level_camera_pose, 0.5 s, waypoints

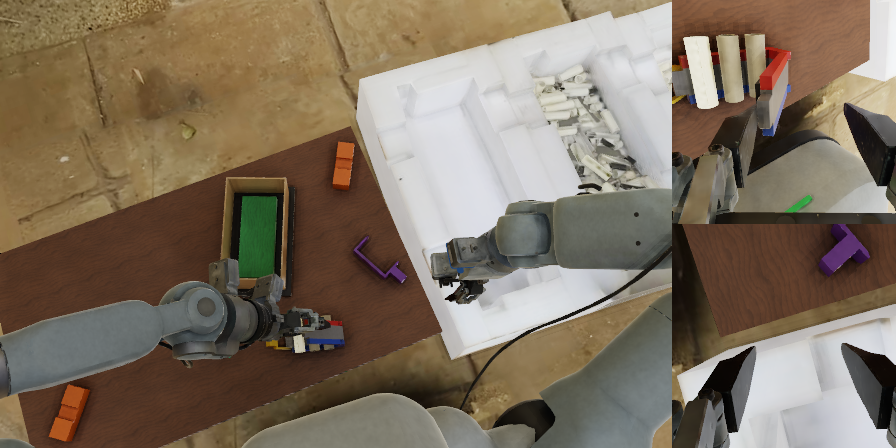R 206 1191 263, -26 97 -3, -12 0 99, 58. L -40 1147 171, 55 83 6, 82 -55 11, 56. Camera 1447, 0 95 30, 100 0 0
R551798316474597497488500599058 L490787293555583506582445511056

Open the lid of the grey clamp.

R551798316474597497487500599058 L502781295555583507582444511056
